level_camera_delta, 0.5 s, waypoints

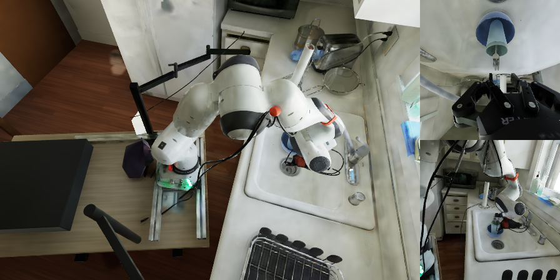R 467 896 616, 25 58 78, -96 3 29, 48. Camera 981, 0 84 54, 100 0 0

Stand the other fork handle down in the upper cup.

R478492497500497504501
